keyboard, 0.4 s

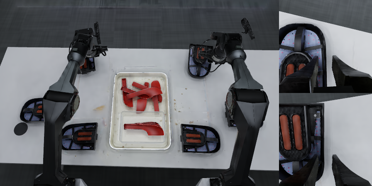R 338 790 545, 7 96 27, 98 -2 -18, 24. L -241 791 589, -10 91 39, 98 1 21, 24. Camera 856, -1 90 43, 100 2 0

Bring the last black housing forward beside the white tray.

R> f11 w3 l1 L> f10 w5
